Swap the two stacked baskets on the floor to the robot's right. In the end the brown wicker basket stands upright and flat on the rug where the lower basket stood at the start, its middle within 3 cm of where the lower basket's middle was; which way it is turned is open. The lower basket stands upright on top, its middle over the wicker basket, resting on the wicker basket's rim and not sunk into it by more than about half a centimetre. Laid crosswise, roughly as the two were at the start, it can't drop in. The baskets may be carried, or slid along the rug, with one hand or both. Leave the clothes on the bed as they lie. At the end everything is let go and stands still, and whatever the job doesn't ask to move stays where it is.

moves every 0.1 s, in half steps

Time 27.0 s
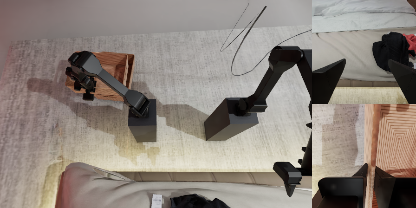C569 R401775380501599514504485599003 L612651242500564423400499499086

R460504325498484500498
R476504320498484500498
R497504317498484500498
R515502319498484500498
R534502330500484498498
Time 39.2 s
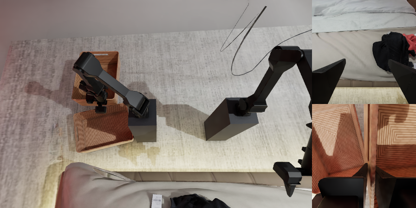C569 R420775364491599513499487599002 L612651242500564423400499499086

R485508377498486498498
R493508373500486498498
R505506370500486498498
R519506373500484498498
R531506378500484498498
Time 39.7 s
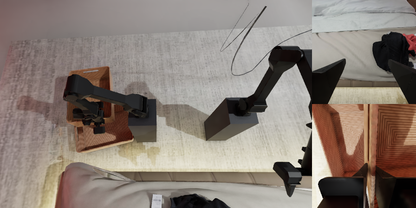C569 R419777330490599511484487598002 L612651242500564423400499499086

R538506386502484498498
R545506395502484500498
R553504407502486500498
R558504420502486500498
R559502430502488500498
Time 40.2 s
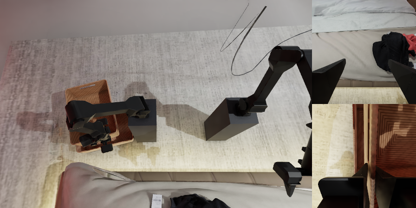C569 R431777306488599511471485595002 L612651242500564423400499499086

R556502442502488502498
R553502456502488502498
R547502465502490502498
R540500477502494500498
R529500484502496500498
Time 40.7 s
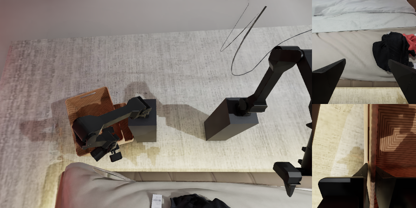C569 R440777296484598511464484592002 L612651242500564423400499499086

R519500493
R508500499
R504502504
R504502504
R502502504
R504500506
R502500504
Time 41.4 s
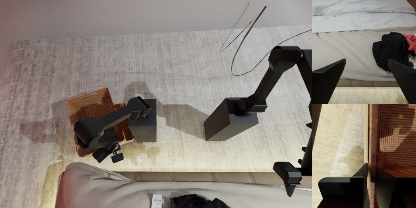C569 R442777295484598511464484592003 L612651242500564423400499499086

hold
hold
hold
R500512496
R506534494
R508538495
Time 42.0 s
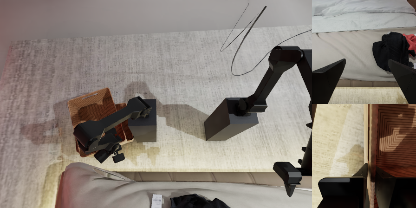C569 R444781295484598512464483592003 L612651242500564423400499499086

R504522494
R502506498
hold
hold
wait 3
R502502502500500498540
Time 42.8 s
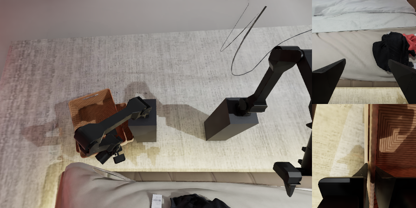C569 R444782294484598511463483592002 L612651242500564423400499499086

R502502502500500498540
R502502500500500500540
R502500498500500500520
hold
hold
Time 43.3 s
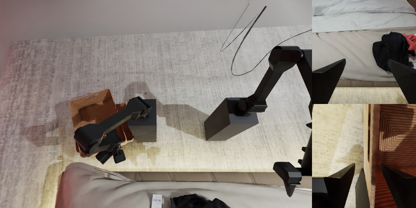C569 R444783295484598512464482591051 L612651242500564423400499499086

hold
hold
R500478498
R500458498
R504430498
R506412498
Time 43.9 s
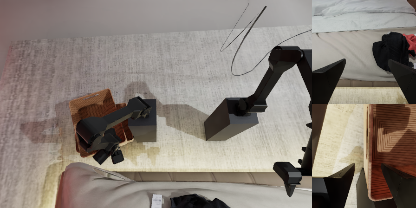C569 R443772293483598511464483592051 L612651242500564423400499499086

R504400498504500500500
R502398500506500502500
R500398500506500502500
R502398502506500502500
R500394500506502504500
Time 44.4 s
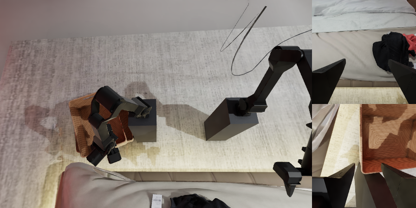C569 R444750293482597516464479591051 L612651242500564423400499499086

R500394502506502504500
R500436502
R500480502
hold
hold
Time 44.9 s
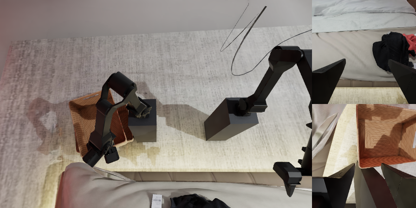C569 R443736293481596518465476591051 L612651242500564423400499499086

hold
hold
hold
hold
hold
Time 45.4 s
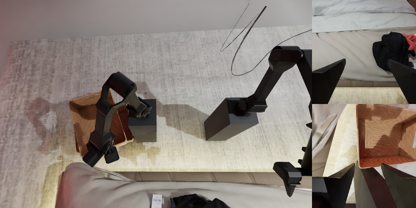C569 R443736293481596518465476591051 L612651242500564423400499499086

hold
hold
hold
hold
hold
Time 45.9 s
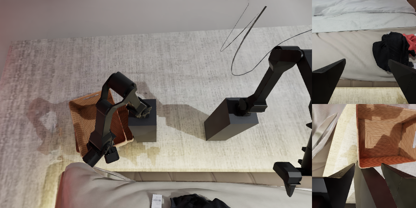C569 R443736293481596518465476591051 L612651242500564423400499499086

done
